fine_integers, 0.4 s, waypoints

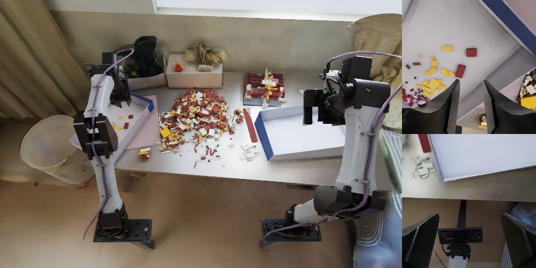R 274 -361 311, 47 -3 -88, -4 -100 1, 87. L 510 358 114, 35 9 -93, 23 -97 -1, 31. Camera -152 -1 960, 51 2 -86, 0 -100 -2
27386,-36105,31096,30276,-485,7554,8700,50971,35773,11449,-30187,-3472,-5651,3147

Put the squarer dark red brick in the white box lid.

27368,-36091,31101,30283,-487,7554,8700,50694,35754,13697,-30068,-3467,-6201,3258
